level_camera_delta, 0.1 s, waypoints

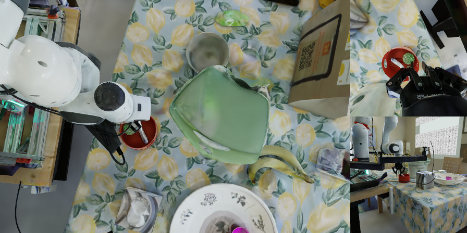R -158 1199 169, -1 100 0, -69 -1 72, 35. Camera 1265, 0 99 14, 100 0 0

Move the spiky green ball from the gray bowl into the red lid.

R500500500500500499499
